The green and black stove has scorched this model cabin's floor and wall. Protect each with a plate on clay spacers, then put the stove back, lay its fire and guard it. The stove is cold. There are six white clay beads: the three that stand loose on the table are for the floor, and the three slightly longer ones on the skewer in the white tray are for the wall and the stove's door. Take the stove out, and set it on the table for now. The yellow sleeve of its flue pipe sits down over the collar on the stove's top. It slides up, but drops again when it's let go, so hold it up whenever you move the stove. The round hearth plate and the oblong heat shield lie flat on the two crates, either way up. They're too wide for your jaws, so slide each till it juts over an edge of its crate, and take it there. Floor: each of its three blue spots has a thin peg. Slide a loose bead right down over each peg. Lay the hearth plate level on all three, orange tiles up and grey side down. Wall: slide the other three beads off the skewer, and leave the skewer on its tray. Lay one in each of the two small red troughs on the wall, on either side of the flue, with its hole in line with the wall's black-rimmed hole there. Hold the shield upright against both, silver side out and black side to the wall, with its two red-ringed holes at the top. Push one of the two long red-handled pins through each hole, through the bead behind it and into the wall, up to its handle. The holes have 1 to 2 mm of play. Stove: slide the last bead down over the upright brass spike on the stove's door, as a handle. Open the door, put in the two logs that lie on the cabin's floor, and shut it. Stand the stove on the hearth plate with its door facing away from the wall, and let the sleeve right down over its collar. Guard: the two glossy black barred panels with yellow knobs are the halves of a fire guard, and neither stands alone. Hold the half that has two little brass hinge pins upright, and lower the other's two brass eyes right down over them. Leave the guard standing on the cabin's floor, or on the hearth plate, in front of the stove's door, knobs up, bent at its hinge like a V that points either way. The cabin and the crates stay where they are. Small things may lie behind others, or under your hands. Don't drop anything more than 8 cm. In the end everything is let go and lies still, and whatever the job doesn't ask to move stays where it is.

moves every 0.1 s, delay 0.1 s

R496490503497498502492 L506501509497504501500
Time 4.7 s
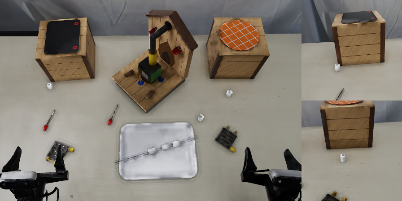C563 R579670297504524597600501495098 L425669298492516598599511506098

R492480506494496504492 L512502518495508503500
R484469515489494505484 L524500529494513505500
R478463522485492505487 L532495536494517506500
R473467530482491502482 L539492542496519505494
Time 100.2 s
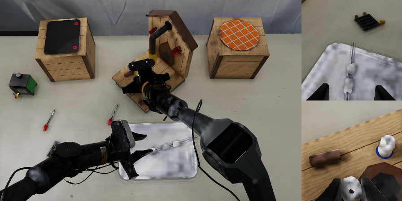C563 R490696372473564572594501534017 L498678304579554531537500407038

R502513496497500498500
R502507497
R501501497498500499500
R500496498499500499500
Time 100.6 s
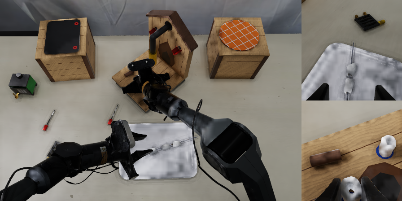C563 R490695372472565571594501535017 L498678304579554531537500407038

R500492499500501500500
R500488500
R500488501
R499489501
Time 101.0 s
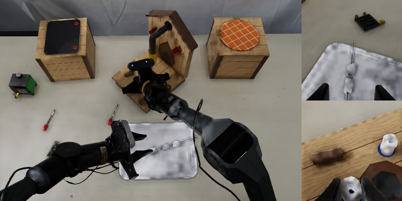C563 R490696371472566570594502535017 L498678304579554531537500407038

R499487502
R499486503503500501500
R498485504503500501500
R498485504503500501500
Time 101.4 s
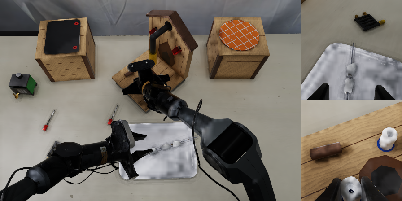C563 R490697371474567569594501535017 L498678304579554531537500407038

R498485504503500501500
R499485503503500501500
R499485504503500501500
R498485504503500501500
R498485504503500501500
R498485503503500501500
R498485503503500501500
R499485504503501501500
R499485504503500501500
R499485504503500501500
R499485504503500501500
R499485504503501501500
R499486504503501501500
R499485504503500501500
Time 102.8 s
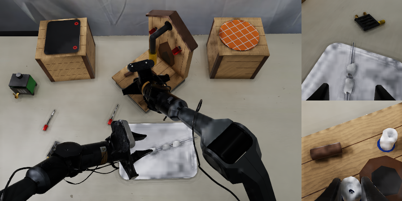C563 R490696371474567570594501535017 L498678304579554531537500407038

R499485504503500501500
R499486503503500501500
R499486504503501502500
R499486504503501501500
R499486503
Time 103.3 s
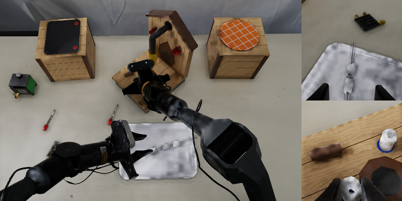C563 R490696371474566570594501535017 L498678304579554531537500407038

R499486503
R499486503
R499486503
R499486503
R499486504
R500486504
R500486504
R500486504
R500486504
R500486504
R500486504
R500486504
R500486504
R500486504
R500486504
R500486504
R500486504
R500487504
R499487504
R499486504
R499487503
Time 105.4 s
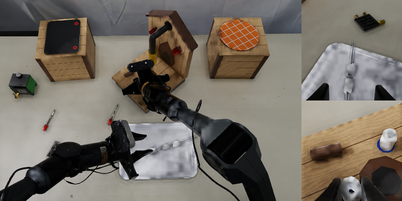C563 R490696371474566570594500534017 L498678304579554531537500407038

R499487503
R498487503
R498487503
R498487503
R499487503
R498487503
R498489503
R499489503
